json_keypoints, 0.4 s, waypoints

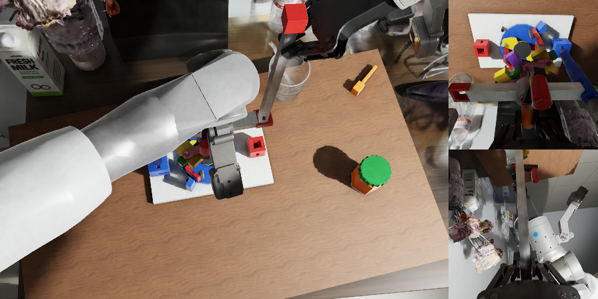R 462 -133 504, 5 75 -66, -99 12 6, 14. L 479 -22 293, 27 2 -96, -3 100 2, 16. Camera 169 19 1042, 31 -7 -95, -23 -97 0
{"right": {"points": [456.5, -223.6, 582.8, 479.3, -135.5, 502.8, 445.6, -131.4, 504.9]}, "left": {"points": [446.0, -24.4, 408.0, 478.1, -3.5, 292.9, 479.2, -39.6, 292.3]}}

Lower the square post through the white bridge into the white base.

{"right": {"points": [463.2, -217.3, 571.6, 478.4, -132.7, 487.2, 458.4, -131.6, 487.2]}, "left": {"points": [445.8, -24.6, 408.1, 478.0, -9.4, 292.8, 478.8, -34.1, 292.4]}}
